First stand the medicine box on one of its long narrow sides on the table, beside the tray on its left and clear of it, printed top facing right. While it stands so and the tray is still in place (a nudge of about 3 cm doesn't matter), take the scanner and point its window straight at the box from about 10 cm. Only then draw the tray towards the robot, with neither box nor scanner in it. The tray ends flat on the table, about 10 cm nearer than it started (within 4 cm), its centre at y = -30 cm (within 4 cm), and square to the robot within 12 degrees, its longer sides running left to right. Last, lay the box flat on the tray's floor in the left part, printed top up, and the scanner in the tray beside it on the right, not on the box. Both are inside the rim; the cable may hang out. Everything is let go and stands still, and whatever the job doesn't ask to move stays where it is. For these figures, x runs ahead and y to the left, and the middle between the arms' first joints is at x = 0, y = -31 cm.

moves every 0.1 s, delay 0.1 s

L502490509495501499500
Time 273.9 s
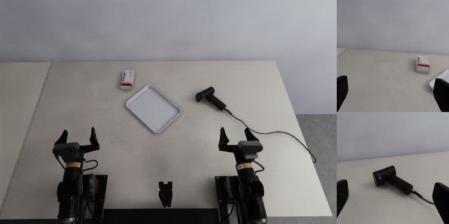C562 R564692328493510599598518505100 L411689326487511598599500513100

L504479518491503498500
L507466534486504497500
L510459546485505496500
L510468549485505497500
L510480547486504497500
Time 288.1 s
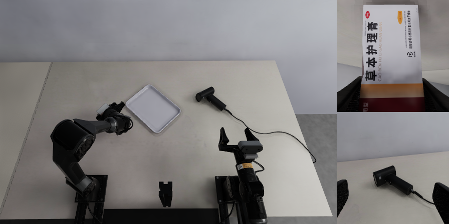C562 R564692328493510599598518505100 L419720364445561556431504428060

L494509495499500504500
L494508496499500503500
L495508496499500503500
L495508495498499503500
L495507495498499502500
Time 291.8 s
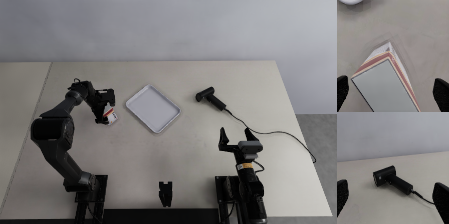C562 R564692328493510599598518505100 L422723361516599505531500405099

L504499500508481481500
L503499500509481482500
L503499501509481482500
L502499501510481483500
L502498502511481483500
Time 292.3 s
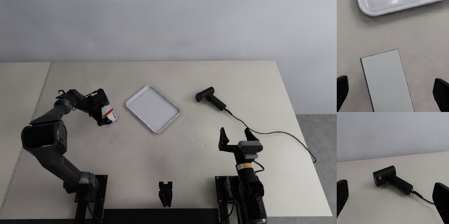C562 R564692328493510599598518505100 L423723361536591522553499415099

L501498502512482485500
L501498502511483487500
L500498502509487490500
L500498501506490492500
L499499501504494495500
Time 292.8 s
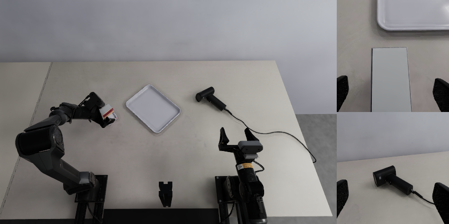C562 R564692328493510599598518505100 L424723362544580541569499428099

L498499499502496498500
L498500499501497499500
L498500498
L499501498
L499501498
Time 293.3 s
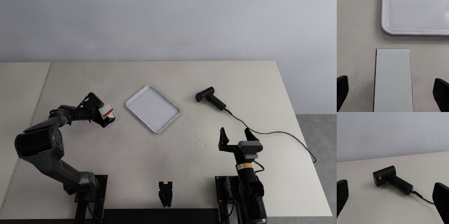C562 R564692328493510599598518505100 L424723362544577546572500430099

L499501498
L499500498
L499501498
L499501498
L499501497
L499501497
L499501498
L499500498
L499500498
L501500500499498499495
L502500502499498499495
L502500503500498499492
L503500504500499499492
L502501503500499499492
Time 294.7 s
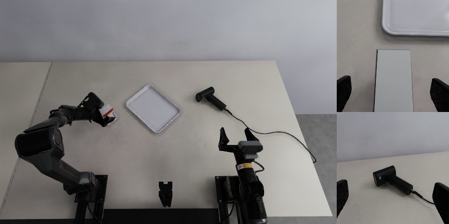C562 R564692328493510599598518505100 L424723363544577546572500431092

L502501502500499499492
L501501501499498499492
L501501501499498498492
L501502501499498498492
L500502501500499499492
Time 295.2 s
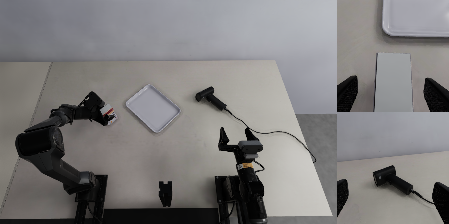C562 R564692328493510599598518505100 L424722363544577546572500431076

L501502500500499499492
L501502500499499498492
L501502500499498498492
L501502500499498498492
L501502500499499499492
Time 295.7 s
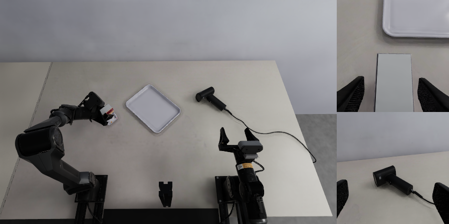C562 R564692328493510599598518505100 L424722363544577546572501431061

L501502500499499499492
L501502500499499498492
L500502500499499498492
L500502500499499499492
L500502500499499499492
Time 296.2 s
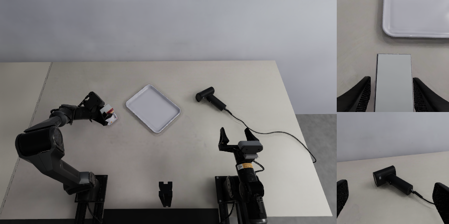C562 R564692328493510599598518505100 L424722363544577546572501431046

L500502500499499498492
L501502500499499498492
L501502500499499499492
L500502499499499499492
L500502499499499498492
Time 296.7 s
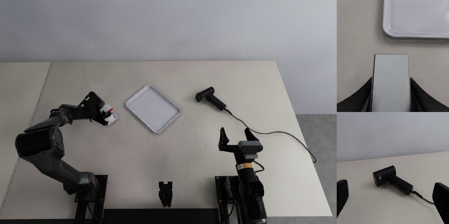C562 R564692328493510599598518505100 L424722364544577546572501431033

L501502499499499498495
L501502499499499499495
L501496499498498499506
L501490499498497499500
L501486499495494500500
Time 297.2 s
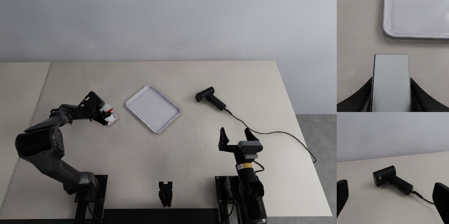C562 R564692328493510599598518505100 L424722364543578546573500432032

L502484499493491502500
L503489498488487503500
L503495498486484504500
L501499498485481506500
L500500499485480506500
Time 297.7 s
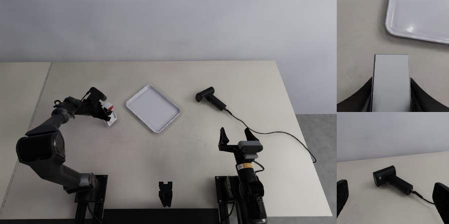C562 R564692328493510599598518505100 L426718363536584541580495441032

L499500499485480506500
L500501499484480506500
L501504497483480506500
L501507495482480506500
L501508495482480506500
